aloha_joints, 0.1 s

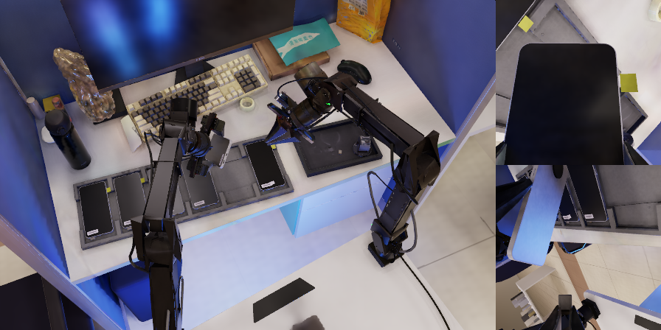R joints 6 90 83 -59 -46 46, 331 -134 227, 16 75 -64, -43 -53 -73, 7. L joints -29 125 122 -59 18 -70, 415 -24 155, 15 -52 -84, 52 -68 51, 76. Camera -226 225 1209, 45 -24 -86, -48 -88 -1
[-0.515, 2.183, 2.128, -1.034, 0.323, -1.224, 0.86, 0.105, 1.565, 1.442, -1.033, -0.803, 0.809, 0.08]

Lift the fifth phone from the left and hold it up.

[-0.471, 2.202, 2.140, -1.066, 0.506, -1.320, 0.70, 0.188, 1.459, 1.306, -0.726, -0.828, 1.210, 0.00]
